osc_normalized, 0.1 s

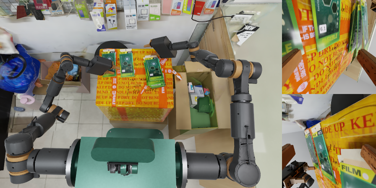R 632 -84 65, 23 76 -61, -18 -58 -79, 72. L 493 116 55, 7 -79 -61, 5 -61 79, 63. Camera 30 -41 1020, 32 0 -95, 3 -100 1

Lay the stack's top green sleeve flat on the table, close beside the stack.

[0.000, 0.000, 0.000, 0.000, 0.000, 0.000, -1.00, 0.000, -0.001, 0.014, 0.000, 0.000, 0.000, -0.77]
